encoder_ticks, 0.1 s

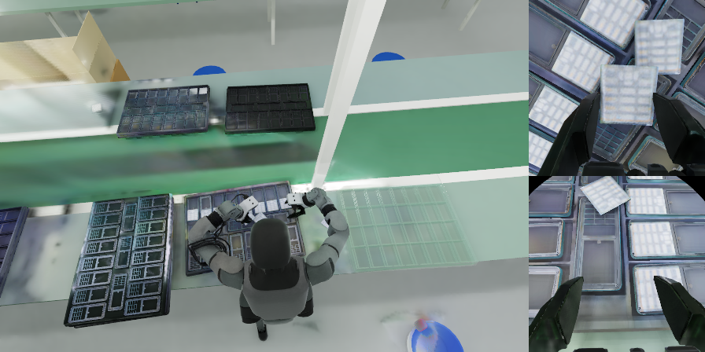R joints -70 -46 62 41 34 -10 71, 314 -83 39, -6 71 -71, 100 8 -1, 65. L joints -78 59 -57 -8 -76 76 -5, 285 107 49, 19 -27 -95, -81 -58 0, 46. Camera -150 19 1161, 50 0 -87, -5 -100 -3
1256,1527,2758,2511,2431,1937,2855,65,1161,2724,1396,1958,1180,2912,1996,46

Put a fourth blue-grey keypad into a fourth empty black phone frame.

1256,1527,2758,2511,2431,1937,2855,66,1162,2930,1271,1895,1455,2685,1633,41
